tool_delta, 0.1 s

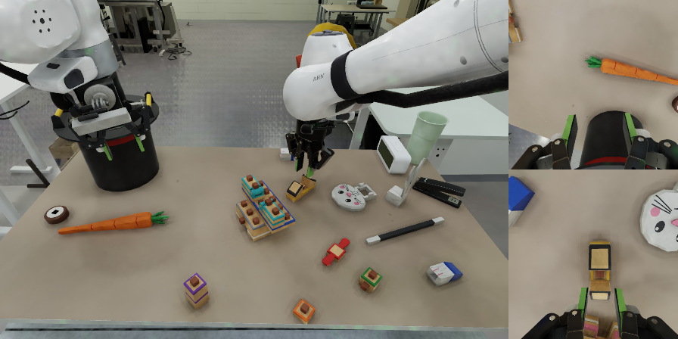R 143 474 600, 0 100 0, 68 0 -73, 31. L -266 340 488, 4 100 7, -89 7 -46, 54. Camera 562, 1 62 78, 100 -1 0

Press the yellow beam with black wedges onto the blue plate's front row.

R503498507500500499499 L500500500500500500501
